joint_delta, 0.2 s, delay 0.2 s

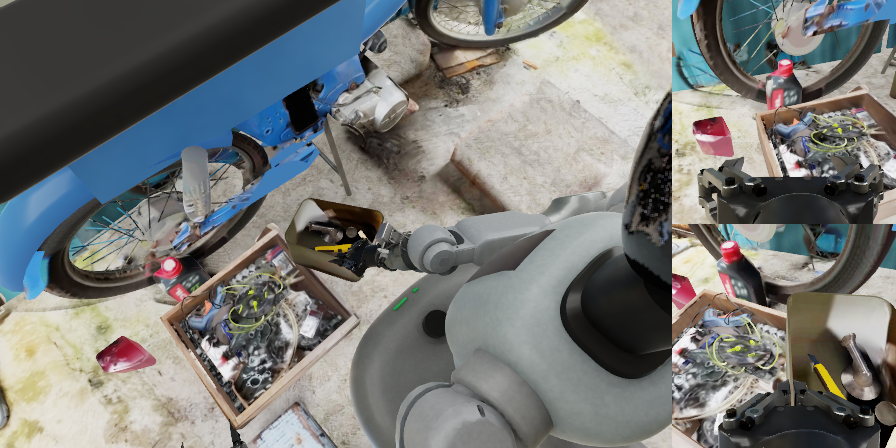R joints -49 66 -29 114 57 -41 45, 373 87 259, 55 43 -71, 51 -85 -12, 3. L joints 127 -59 -78 -101 -37 1 43, 235 520 314, 79 -20 -58, -25 -97 -1, 97. Camera 101 295 1281, 31 -25 -92, -63 -77 0

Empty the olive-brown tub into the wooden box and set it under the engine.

R583634488412631510515497 L501500499500500500501500
